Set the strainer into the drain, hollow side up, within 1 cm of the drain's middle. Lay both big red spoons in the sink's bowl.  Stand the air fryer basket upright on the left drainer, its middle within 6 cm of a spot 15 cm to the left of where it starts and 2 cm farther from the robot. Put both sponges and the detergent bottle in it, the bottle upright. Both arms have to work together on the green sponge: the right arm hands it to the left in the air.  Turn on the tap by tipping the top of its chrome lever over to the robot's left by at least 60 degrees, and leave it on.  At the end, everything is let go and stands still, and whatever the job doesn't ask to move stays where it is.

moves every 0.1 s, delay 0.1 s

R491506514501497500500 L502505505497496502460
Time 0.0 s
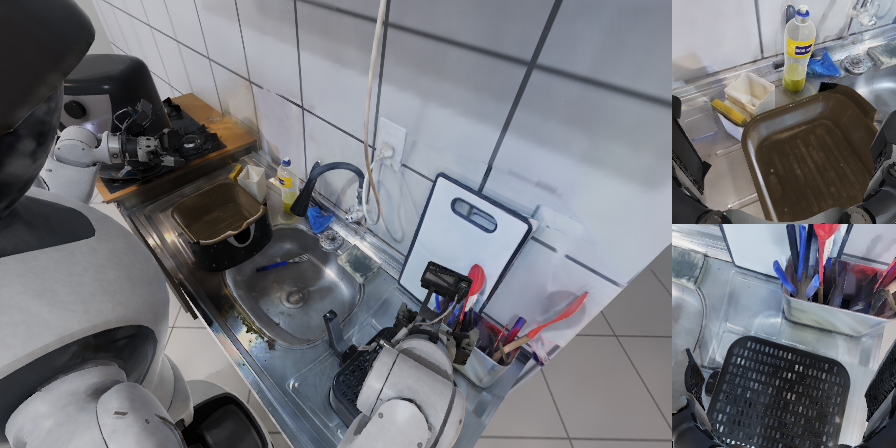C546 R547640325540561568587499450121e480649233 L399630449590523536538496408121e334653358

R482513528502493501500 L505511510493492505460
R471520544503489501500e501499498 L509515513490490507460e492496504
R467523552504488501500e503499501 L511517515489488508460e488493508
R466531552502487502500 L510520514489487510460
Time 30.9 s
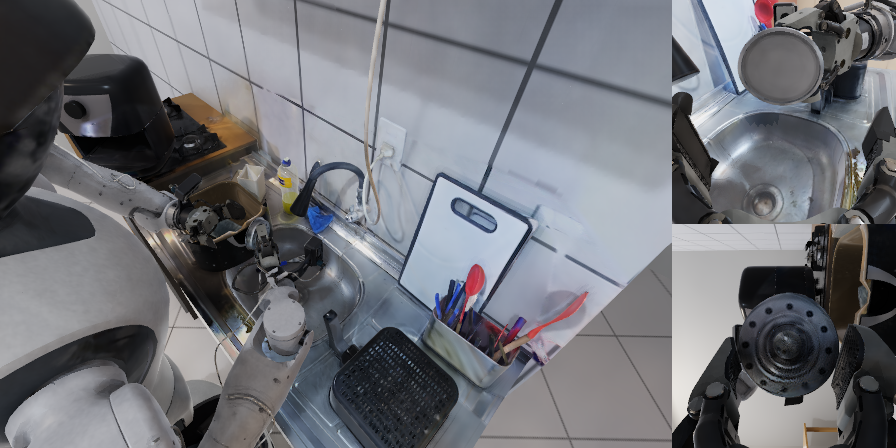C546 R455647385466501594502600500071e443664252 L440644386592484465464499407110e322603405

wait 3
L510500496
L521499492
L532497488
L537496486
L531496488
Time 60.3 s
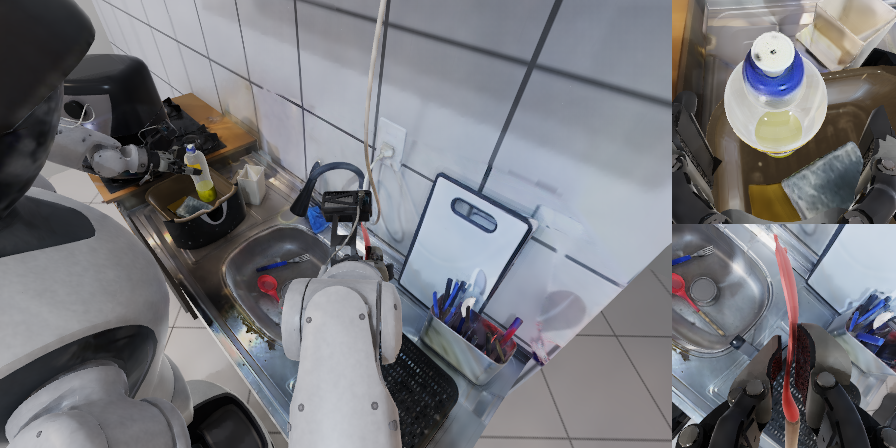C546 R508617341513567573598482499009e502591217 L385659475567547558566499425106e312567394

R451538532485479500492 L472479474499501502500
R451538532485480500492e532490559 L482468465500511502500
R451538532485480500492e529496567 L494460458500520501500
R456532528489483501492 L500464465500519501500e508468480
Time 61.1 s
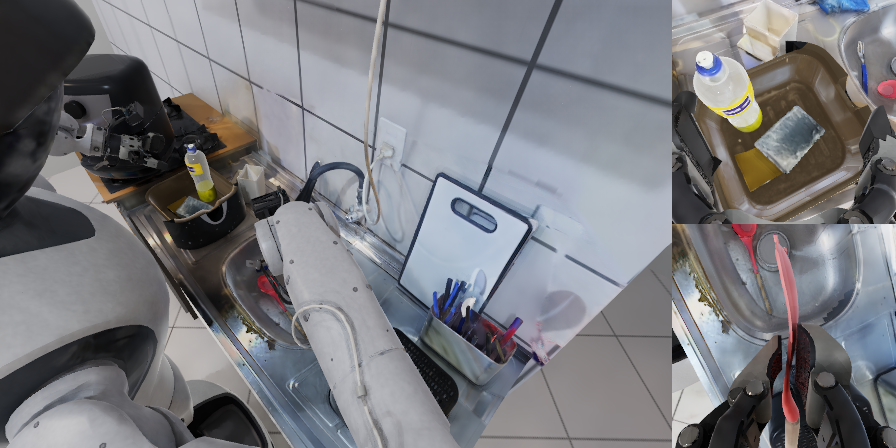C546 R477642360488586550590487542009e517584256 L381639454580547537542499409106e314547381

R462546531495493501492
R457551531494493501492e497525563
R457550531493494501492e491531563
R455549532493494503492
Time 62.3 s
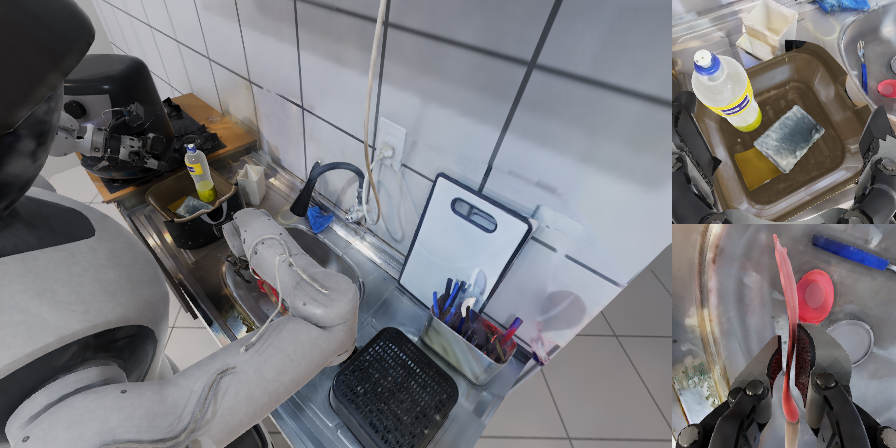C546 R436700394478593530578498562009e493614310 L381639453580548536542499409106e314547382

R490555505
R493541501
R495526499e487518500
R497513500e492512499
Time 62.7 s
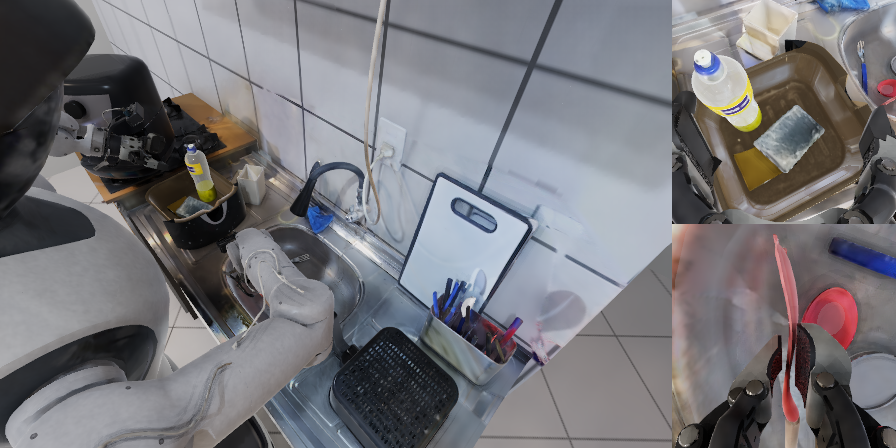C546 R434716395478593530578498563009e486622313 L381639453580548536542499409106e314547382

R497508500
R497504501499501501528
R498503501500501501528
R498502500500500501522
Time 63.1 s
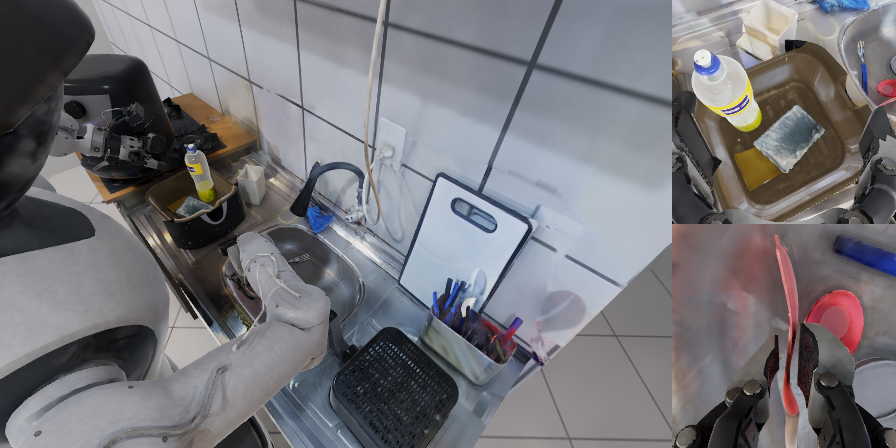C546 R434718395478593529578499562030e485624313 L381639453580548536542499409106e314547382

R498501500500500501505
R499488500
R499475500
R502453499
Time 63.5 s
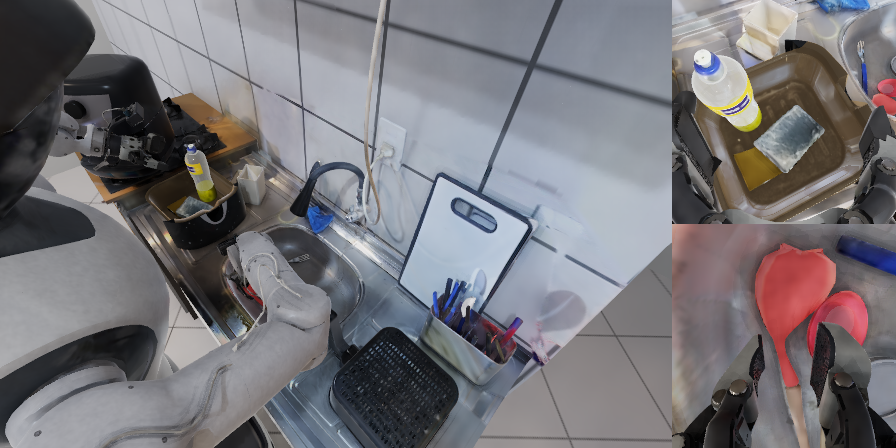C546 R433714394477593529578500562035e487622312 L381639453580548536542499409106e314547382

R505440496
R510431495502501500500
R513429493e526480483
R528437492509510502465e533491465
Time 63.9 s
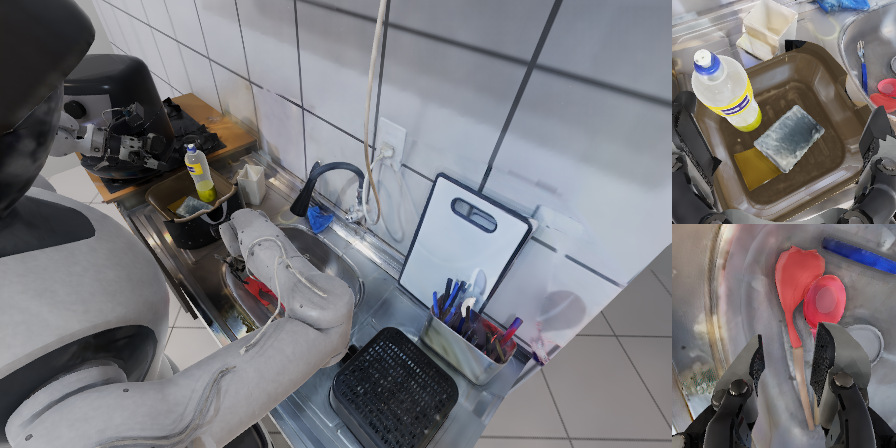C546 R435693392478593529579500562035e495614308 L381639453580548536542499409106e314547382

R539446493516519504465
R551470489520524505477
R552485491522526505500
R552499488521527506500
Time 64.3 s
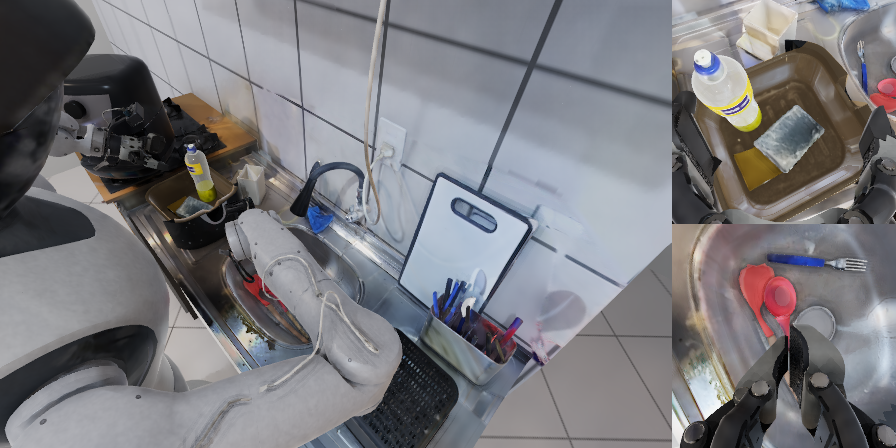C546 R454673391487579560594491532000e508615288 L381639453580548536542499409106e314547382

R550499490521527506500e504532441
R551501494521527505500e495535451
R550501499522527504500
R550502508522527502500
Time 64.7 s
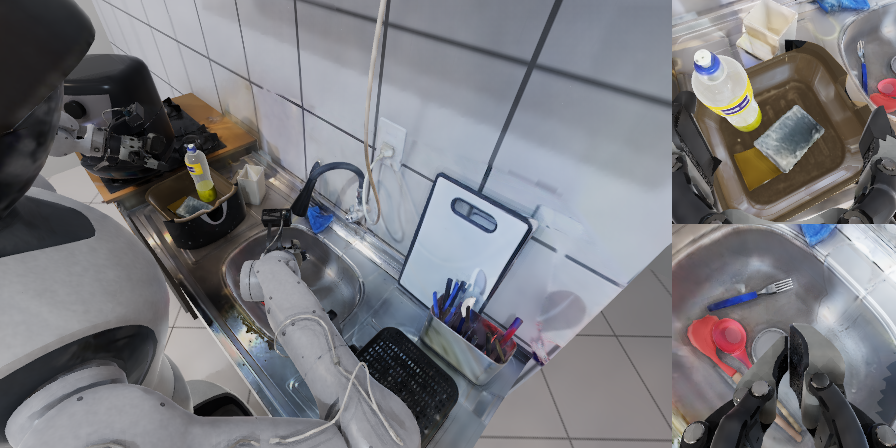C546 R476670392511554584599493491000e508627271 L381639453580548536542499409106e314547382

R550503515521527501500
R549502524521527499500
R546501530522527498500e450551523
R535503527518522498500e448545525
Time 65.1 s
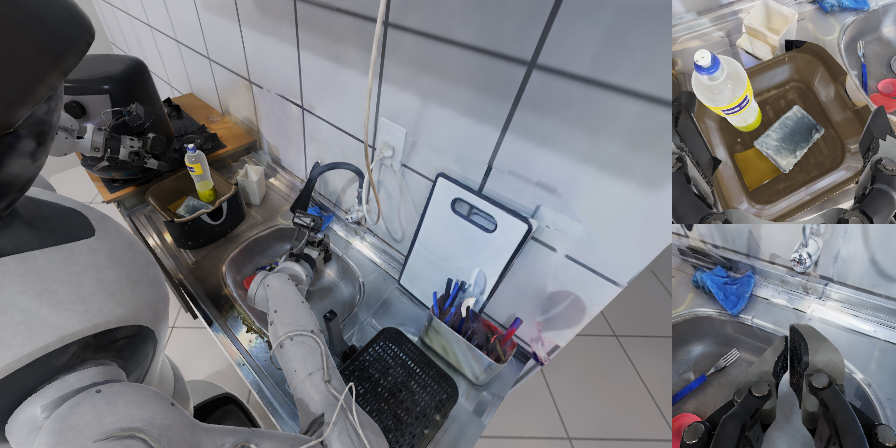C546 R499665402545522586589500454000e498641271 L381639453580548536542499409106e314547382

R527509520513518501500
R513506511506509501500
R503504504501503501500
R500502500
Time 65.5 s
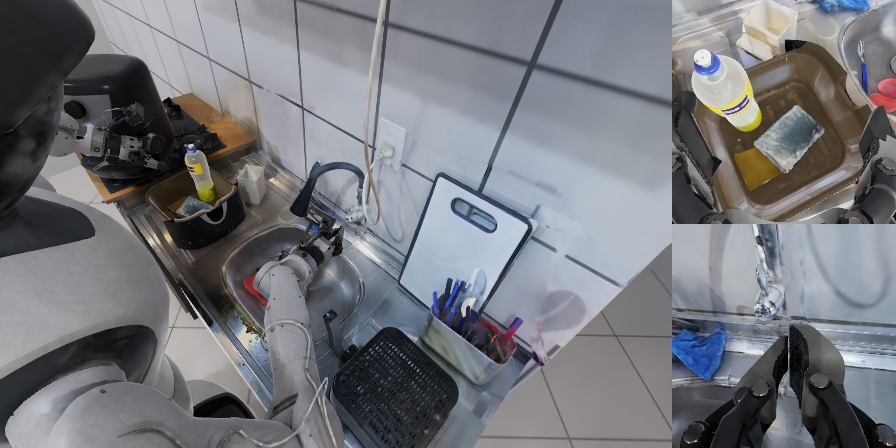C546 R506667408558513581581506441000e486650278 L381639453580548536542499409106e314547382

R500502500
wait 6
R509497510505503498500
R517493520509505497500
R522494529511506496500
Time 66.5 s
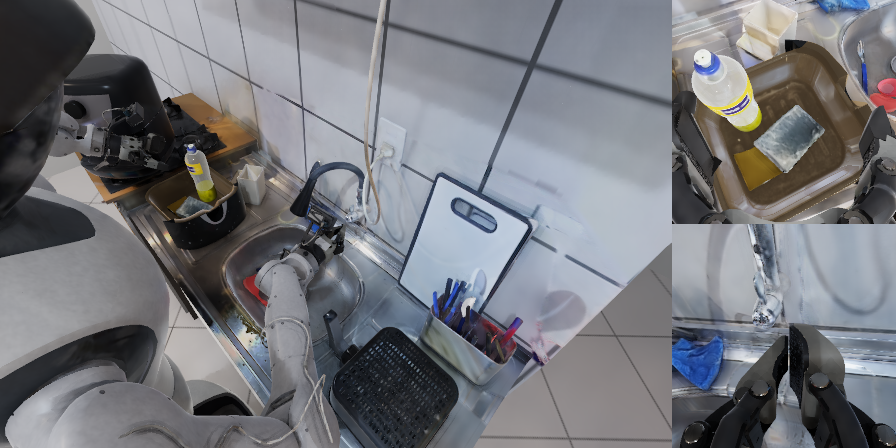C546 R510665411561506579579508439000e482651282 L381639453580548536542499409106e314547382

R525493534511506496500e470499542
R521496534507502499500e477493540
R515497532503499501500
R505497524504498504500
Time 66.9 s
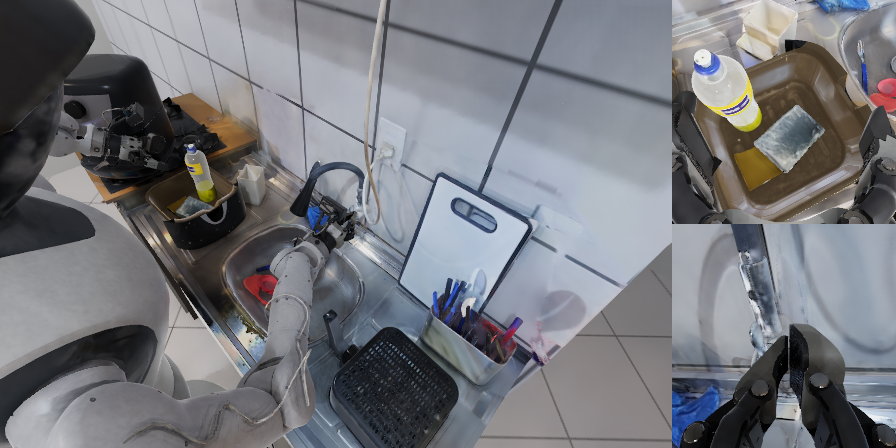C546 R517664424563497577577512437000e474650295 L381639453580548536542499409106e314547382

R495496519506498507500
R488497516506496507500
R488497515505494507500
R488497514504493506500
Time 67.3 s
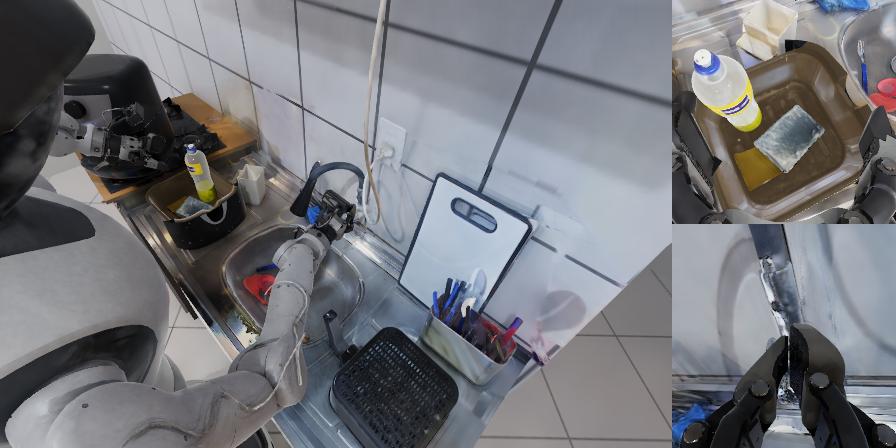C546 R514664430559498580578524443000e471647300 L381639453580548536542499409106e314547382

R488497515502491505500
R488499515501490504500
R489501514500490503500
R493506510498492502500
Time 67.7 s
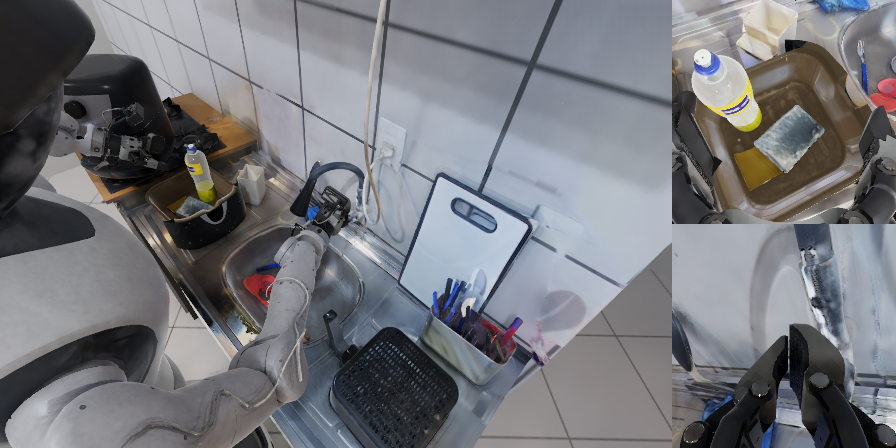C546 R508665436548500588583531454000e471646302 L381639453580548536542499409106e314547382

R495506507498494501500
R499504503499497500500
hold
R500496491500502498500
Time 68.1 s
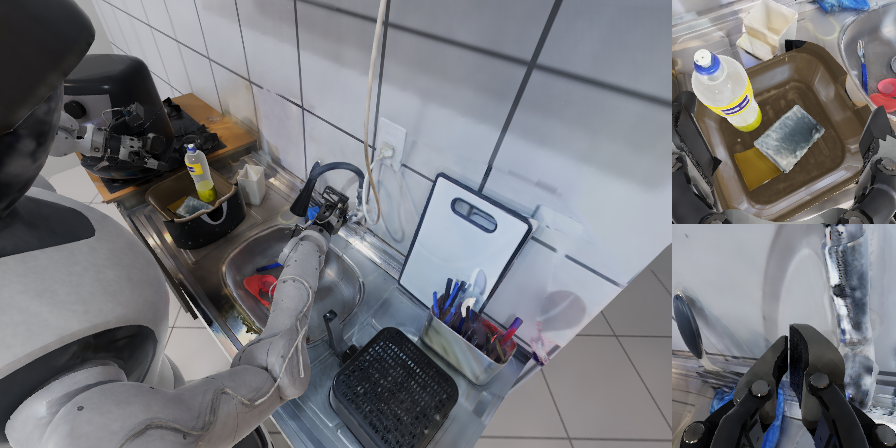C546 R507666438544502590585531458000e472646301 L381639453580548536542499409106e314547382

R498491483501504497500
R494491469499506496500
R494493458497508495500
R491500446492506494540
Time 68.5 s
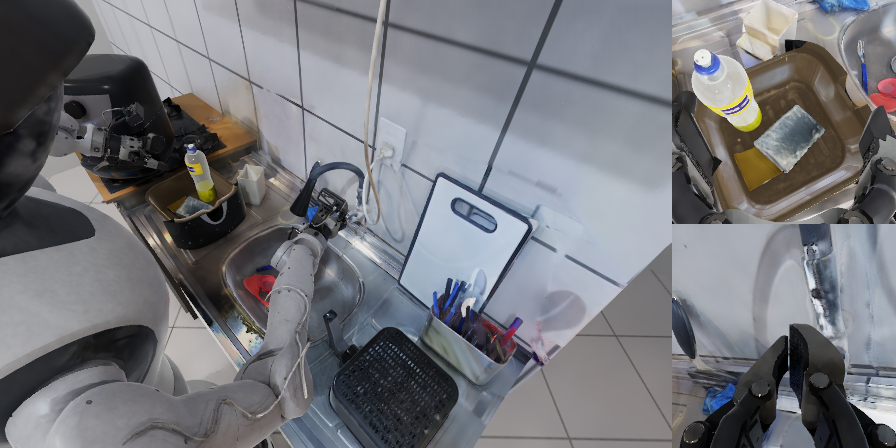C546 R507662427553500585582525449000e475650291 L381639453580548536542499409106e314547382

R490508438486505494540
R490510446485503495540
R489510459487501496531e508505465
R492504479493500498519e500504482
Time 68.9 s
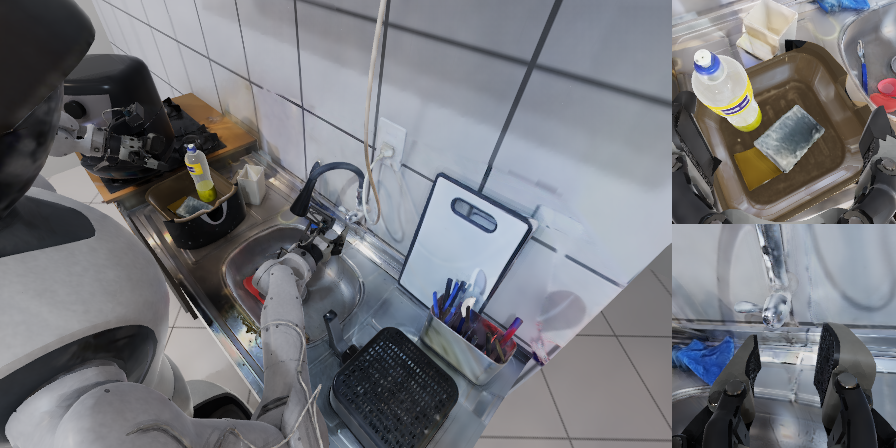C546 R504666406558512580580507441051e480654276 L381639453580548536542499409106e314547382

R497503492498500501509
hold
hold
hold
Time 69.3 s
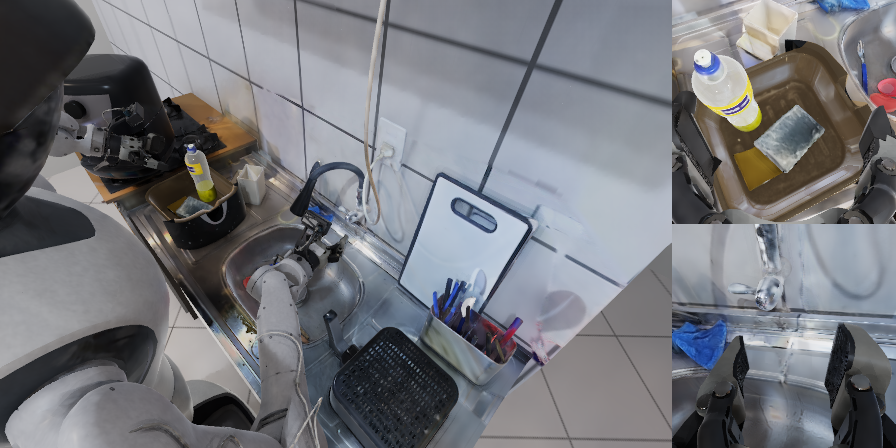C546 R504667404558514580580506441059e480655273 L381639453580548536542499409106e314547382

hold
hold
hold
hold
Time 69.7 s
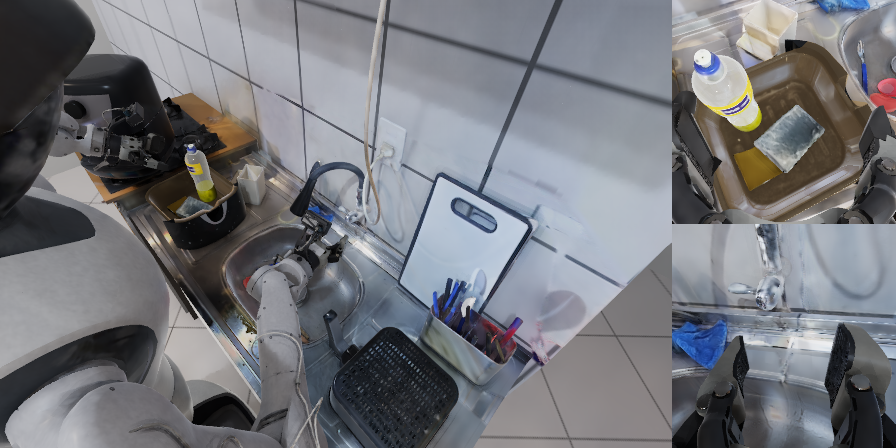C546 R503667404558514580580506441059e481655273 L381639453580548536542499409106e314547382

hold
hold
hold
hold
